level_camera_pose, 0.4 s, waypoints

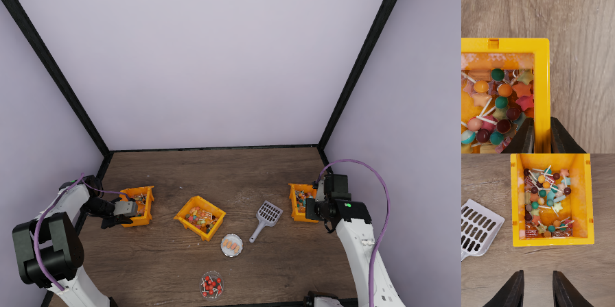R 302 695 360, 5 87 48, 99 0 -10, 21. L -379 803 365, 48 88 5, 15 -2 -99, 10. Camera 873, 1 75 66, 100 -1 0
R575674340505587548599500490021 L405701341548588505515498401010

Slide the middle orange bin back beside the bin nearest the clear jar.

L409699345546588509522498402000
